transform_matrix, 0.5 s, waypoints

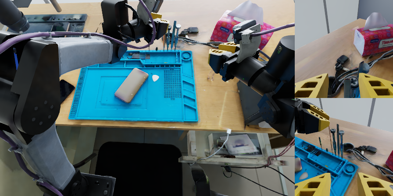R 407 -109 183, 78 56 -28, 58 -81 -1, 26. L 536 55 163, 69 -69 -24, -71 -71 1, 31. Camera 79 17 552, 40 12 -91, 13 -99 -7
right matrix: 0.232 0.585 0.778 0.407 0.154 -0.811 0.564 -0.109 0.961 -0.011 -0.278 0.183; gripper: 0.026
left matrix: 0.174 -0.706 0.686 0.536 -0.164 -0.708 -0.687 0.055 0.971 0.007 -0.239 0.163; gripper: 0.031

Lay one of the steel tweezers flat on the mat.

right matrix: 0.229 0.585 0.778 0.407 0.153 -0.811 0.564 -0.109 0.961 -0.010 -0.275 0.184; gripper: 0.025
left matrix: 0.186 -0.692 0.697 0.537 -0.173 -0.721 -0.671 0.051 0.967 0.004 -0.254 0.157; gripper: 0.030
